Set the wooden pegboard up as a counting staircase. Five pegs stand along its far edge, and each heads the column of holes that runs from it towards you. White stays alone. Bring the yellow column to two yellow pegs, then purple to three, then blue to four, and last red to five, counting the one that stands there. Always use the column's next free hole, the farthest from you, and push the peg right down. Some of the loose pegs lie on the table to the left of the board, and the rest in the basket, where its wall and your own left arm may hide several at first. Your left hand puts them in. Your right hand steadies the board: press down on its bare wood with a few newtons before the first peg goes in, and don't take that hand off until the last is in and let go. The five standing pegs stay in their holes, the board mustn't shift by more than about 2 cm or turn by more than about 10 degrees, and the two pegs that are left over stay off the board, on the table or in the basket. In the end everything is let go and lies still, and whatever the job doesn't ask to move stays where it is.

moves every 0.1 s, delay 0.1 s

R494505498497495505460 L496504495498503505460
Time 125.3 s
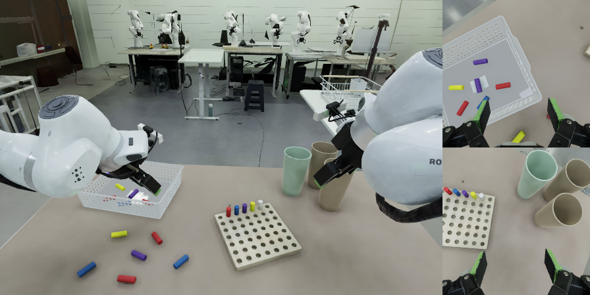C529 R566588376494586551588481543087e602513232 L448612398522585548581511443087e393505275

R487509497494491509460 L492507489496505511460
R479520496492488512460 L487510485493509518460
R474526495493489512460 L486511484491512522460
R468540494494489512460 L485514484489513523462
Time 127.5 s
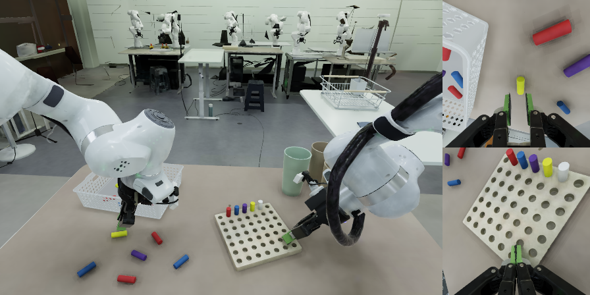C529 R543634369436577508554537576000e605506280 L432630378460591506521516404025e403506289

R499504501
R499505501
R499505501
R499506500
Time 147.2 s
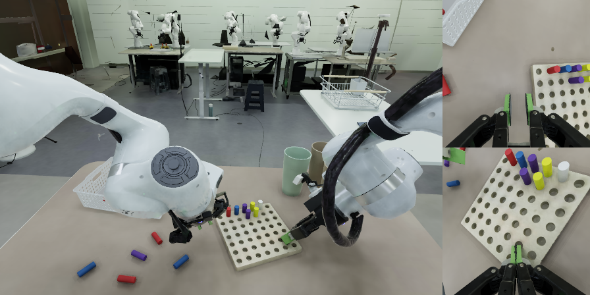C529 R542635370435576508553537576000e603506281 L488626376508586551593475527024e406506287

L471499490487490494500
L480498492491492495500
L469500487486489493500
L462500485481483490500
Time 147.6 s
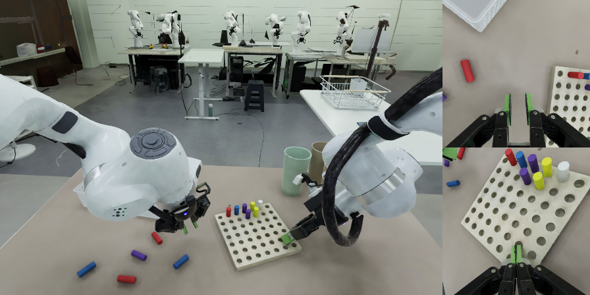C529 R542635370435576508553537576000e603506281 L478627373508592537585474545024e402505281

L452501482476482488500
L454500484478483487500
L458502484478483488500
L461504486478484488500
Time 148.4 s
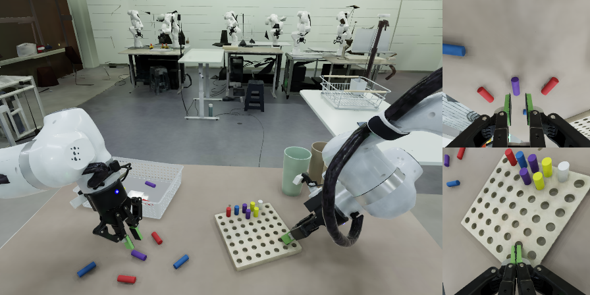C529 R542635370435576508553537576000e603506281 L445630362531594486545498589024e389505277

hold
L502498500
L501498499
L501498499
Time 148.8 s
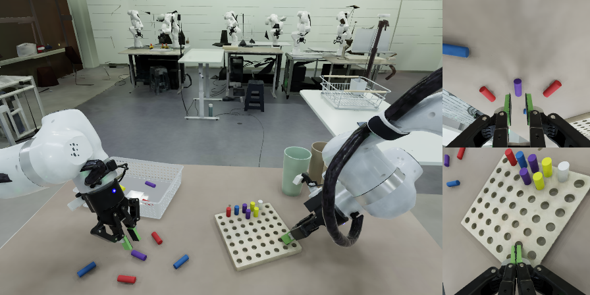C529 R542635370435576508553537576000e603506281 L444631362533593483544501590024e389505279

hold
hold
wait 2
L501509499500499500500
L503518498500498500500
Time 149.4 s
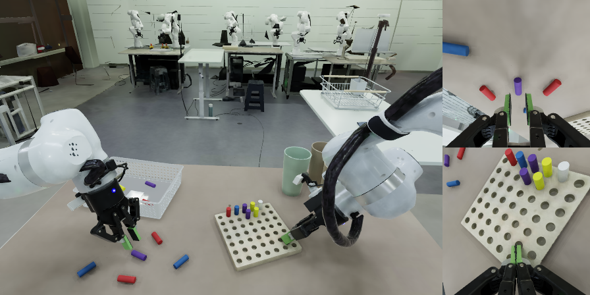C529 R542635370435576508553537576000e603506281 L444631362534593483544500590024e389505279

L503522499
L505519500
L503511501
L502508500
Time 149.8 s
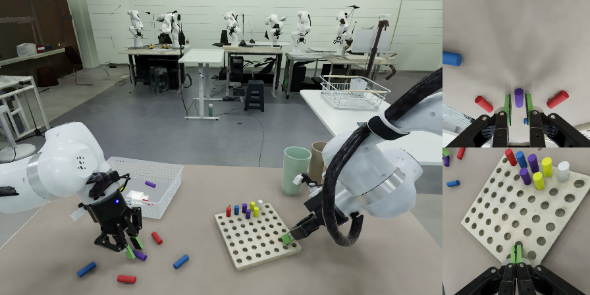C529 R542635370435576508553537576000e603506281 L445638361534593484542500591024e392505283

L501503500500500500475
L501502500500500500475
L501501501500500500480
L501501501500500500488
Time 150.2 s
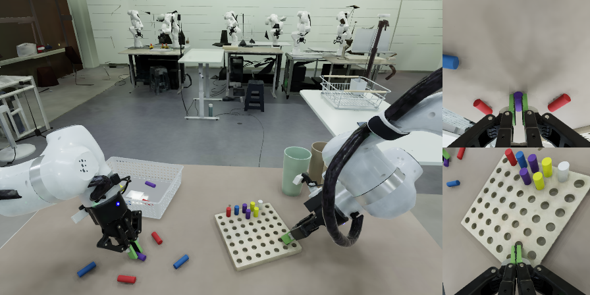C529 R542635370435576508553537576000e603506281 L445639361534593484542500591012e393505283

L501501501500500500488
L501501500500500500488
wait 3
L504496502505503503490
L509490504510506506490
L522484505516510510490
L530483506520513512490
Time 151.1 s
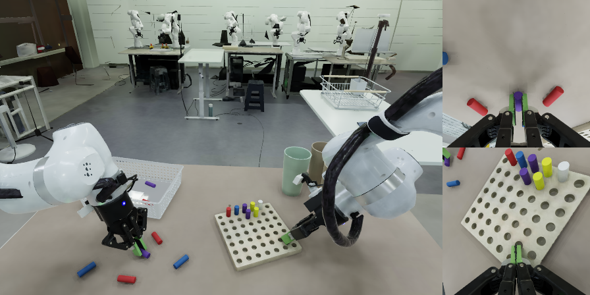C529 R542635370435576508553537576000e603506281 L449637363528596492549493587012e393505282

L538486509522515513490
L540489510522515513490
L540489513522515514490
L541490515522516514490
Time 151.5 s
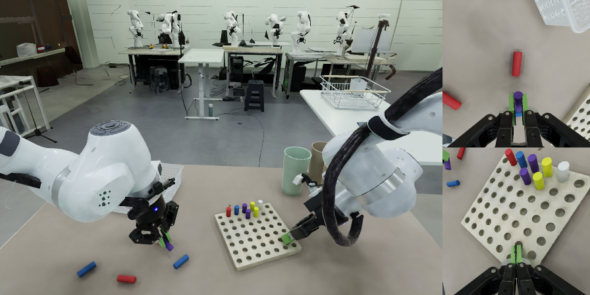C529 R542635370435576508553537576000e603506281 L466631366512598518571478568012e397505278

L542491515521516514490
L541491516522516513490
L541492516522516512490
L524495512514509507490
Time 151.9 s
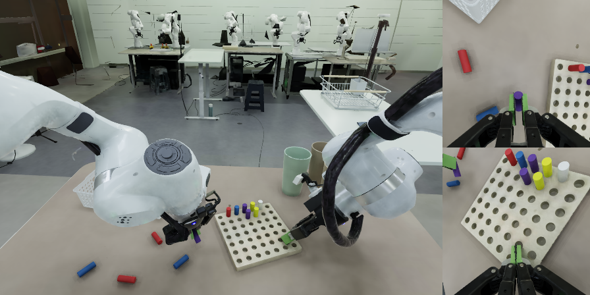C529 R542635370435576508553537576000e603506281 L485628370503589546589477539012e406506283

L526495513514510507490
L533493516519516510490
L548492517524517510490
L548496519524516509490
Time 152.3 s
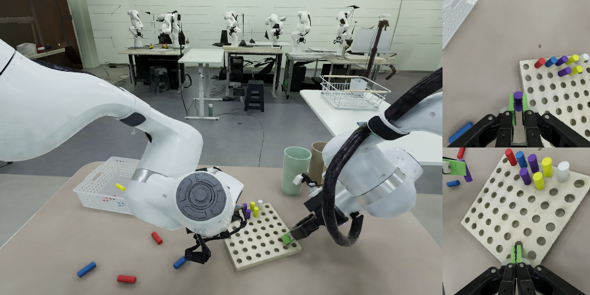C529 R542635370435576508553537576000e603506281 L499626374505576565598482513012e411508292

L544497522523517507490
L540500522523517505490
L536502521524516505490
L524504519519512503490
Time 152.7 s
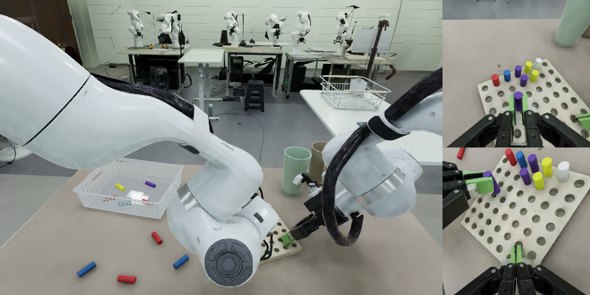C529 R542635370435576508553537576000e603506281 L517626381517552584598495483012e421514305

L515505515514508501490
L504499511507504500490
L502495505503501499490
L501493502
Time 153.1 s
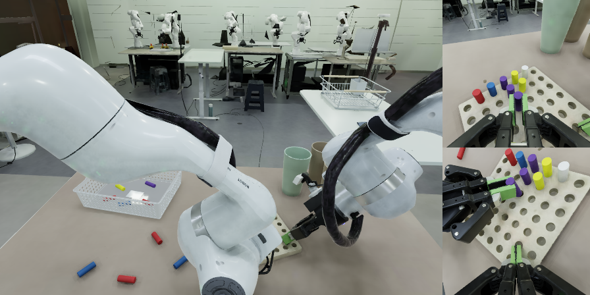C529 R542635370435576508553537576000e603506281 L523630386525539589596501473012e426519312

L500494503
L499496502
L499495502
L499496502
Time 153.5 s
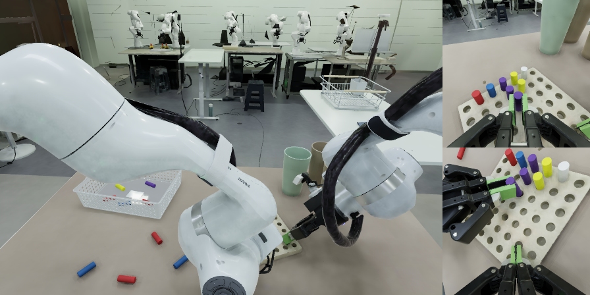C529 R542635370435576508553537576000e603506281 L523629386525539589596500473012e426519311

L499498501
hold
hold
hold
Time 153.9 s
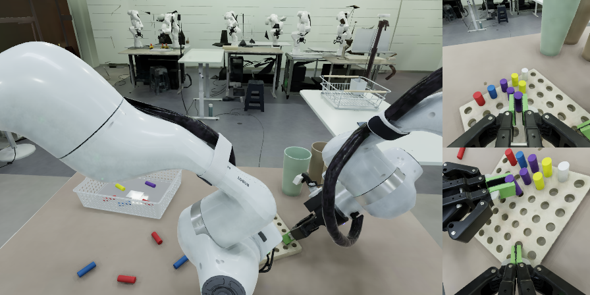C529 R542635370435576508553537576000e603506281 L523628386525538589596501473012e426519311

L501501501500500499490
L501502501500500498490
L501505501
L500508501
L500509500
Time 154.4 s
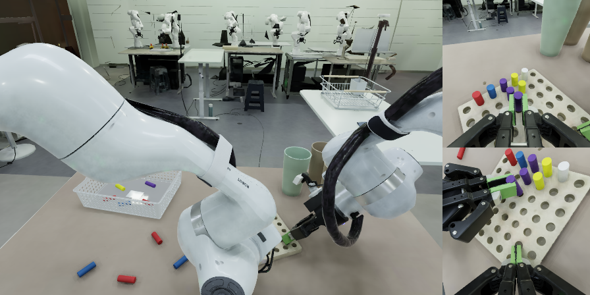C529 R542635370435576508553537576000e603506281 L523629386525538589596499473012e426519312

L501508500
L501506500
L501505501
L501505501
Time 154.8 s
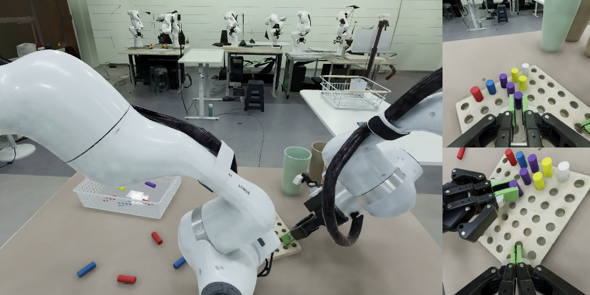C529 R542635370435576508553537576000e603506281 L522632386525538589596499473012e427520313

L501504500
L502502500
hold
hold
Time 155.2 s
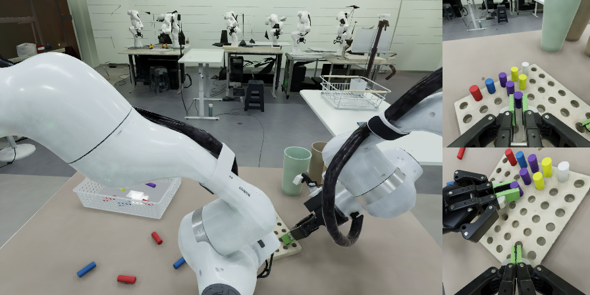C529 R542635370435576508553537576000e603506281 L523633386525538589596499473012e427521314

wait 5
L500500500500500500514
L500499500500500500512
L500499500500500500512
hold
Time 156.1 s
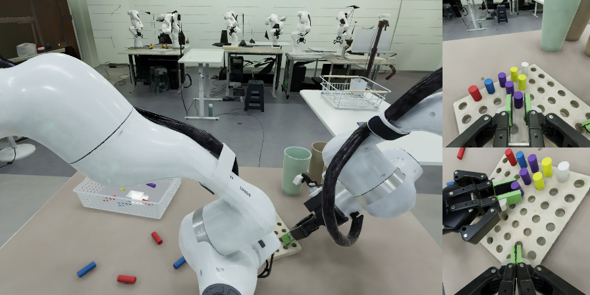C529 R542635370435576508553537576000e603506281 L523633386526538589596499473022e427521314

L497495495496500503500
L495491490492500506500
L489484485485501511500
L484484481481502514500
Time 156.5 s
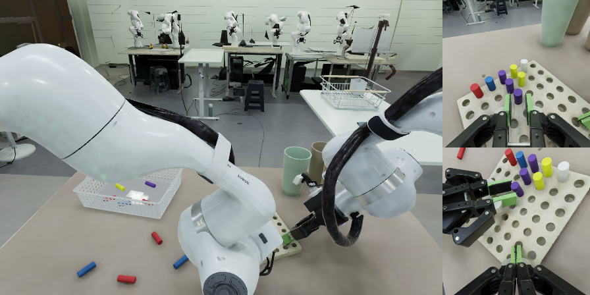C529 R542635370435576508553537576000e603506281 L522631384523546585596503472024e425518311

L479487481479503514500
L477490482480503514500
L475496481479503514500
L475495482479503513500
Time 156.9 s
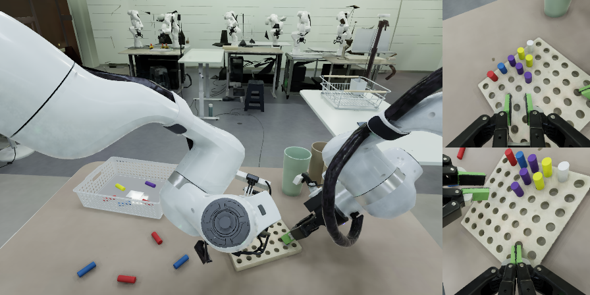C529 R542635370435576508553537576000e603506281 L514627376515573567593513465024e416511301

L474497483479504513500
L473498483478505512500
L473500483477505512500
L472499485477506511500
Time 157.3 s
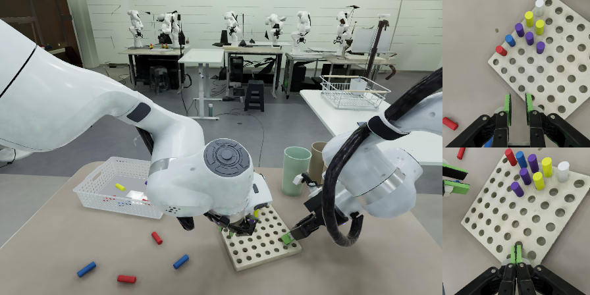C529 R542635370435576508553537576000e603506281 L503626370502591541587518455024e412509295

L474500486478506511500
L475501487478506510500
L475503487477506509500
L475503489477505508500
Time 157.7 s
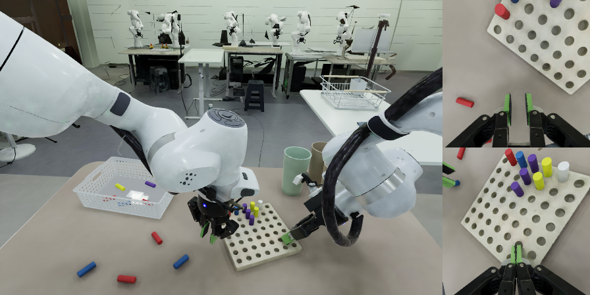C529 R542635370435576508553537576000e603506281 L491627364489599510580515442024e412509296

L475504490478505508500
L476504489477506507500
L480505491481504505500
L484504494486503504500
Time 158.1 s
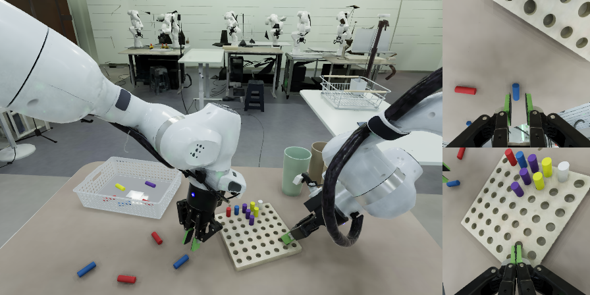C529 R542635370435576508553537576000e603506281 L479630360476594477574502433024e412512306

L494501496494502502500
L500498498
L501498499
L499499498
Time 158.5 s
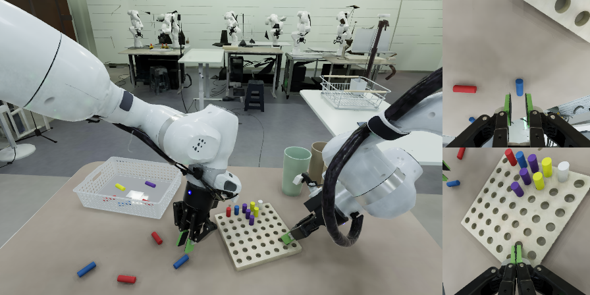C529 R542635370435576508553537576000e603506281 L477631359474592472573500431024e413513310

hold
hold
hold
hold
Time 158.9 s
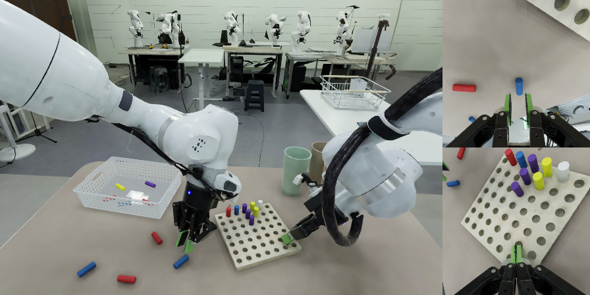C529 R542635370435576508553537576000e603506281 L477630359474592472573500431024e413513310

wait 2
L499510498
L498519495500498500500
L498523496
L499519499
L499511501
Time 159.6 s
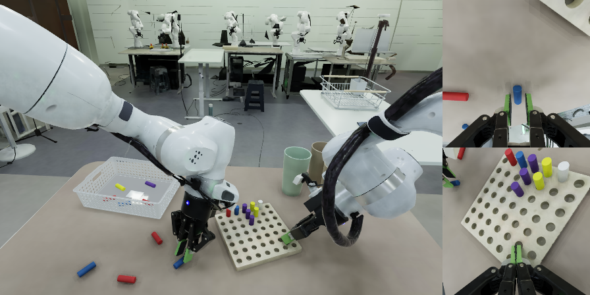C529 R542635370435576508553537576000e603506281 L476637357475592471574499433024e413514311

L499507500
L500504501501501500476
L500503501501501500476
L500502501500500500480
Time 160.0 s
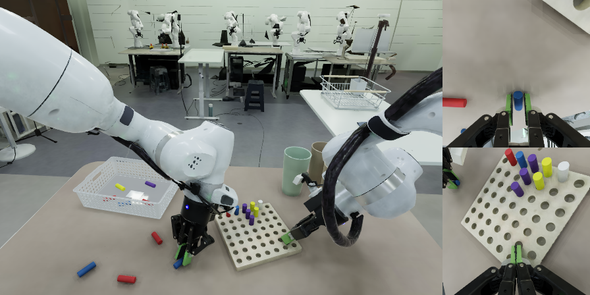C529 R542635370435576508553537576000e603506281 L476639357475593472574500432016e413514312

L499501500500500501488
L499501500500500501488
L500501500500500500488
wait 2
L504495504505499500490
L507489507511499500490
L512483510519498500490
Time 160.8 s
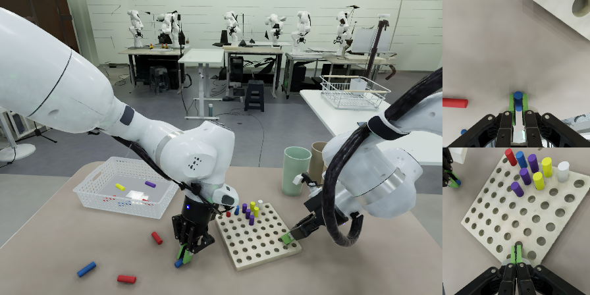C529 R542635370435576508553537576000e603506281 L477639358475594476574503433012e413514310

L515482510524497499490
L518487513525496497490
L518490514524496496490
L518491517524496494490
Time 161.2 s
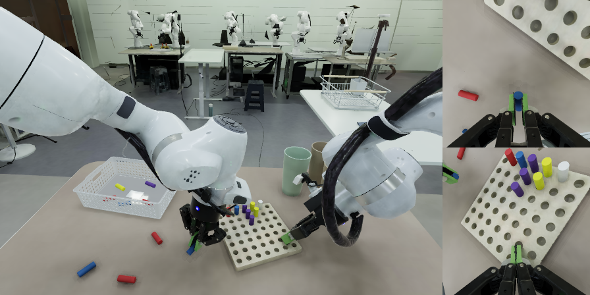C529 R542635370435576508553537576000e603506281 L485632364479597508578521441012e413510299

L519490516524496493490
L519491515523497491490
L520492517523497490490
L519494518522497488490
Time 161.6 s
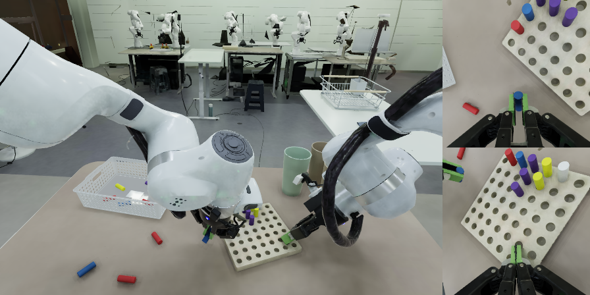C529 R542635370435576508553537576000e603506281 L494628370490591539584529454012e412508294

L520494518522498487490
L521495519521499486490
L521496520521499485490
L522497521520500484490
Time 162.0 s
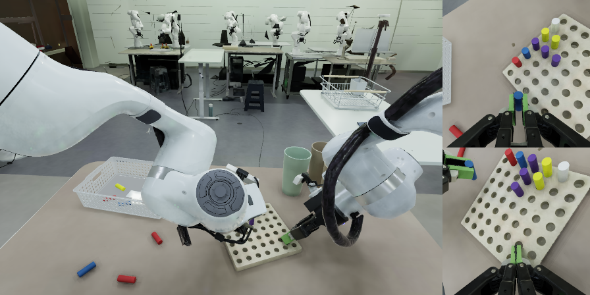C529 R542635370435576508553537576000e603506281 L502626378505576565591524465012e413509296

L522498521520501483490
L520501521519501482490
L520503521519502481490
L515506518514502485490
